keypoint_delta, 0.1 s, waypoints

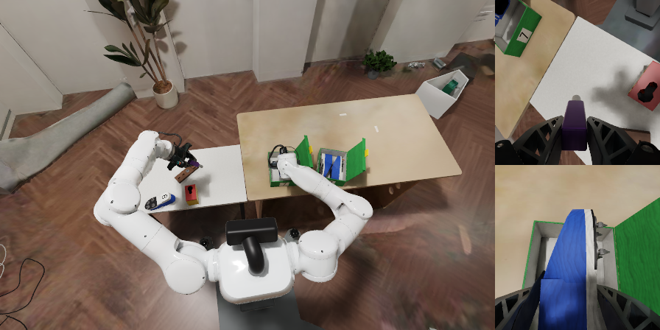R 155 1187 657, 3 86 51, 99 -9 9, 50. L -281 1082 607, 42 89 16, -67 42 -61, 20. Camera 1316, -2 88 48, 100 2 0

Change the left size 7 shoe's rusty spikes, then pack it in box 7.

R509502501551497502468503494 L500500500512491512486508488
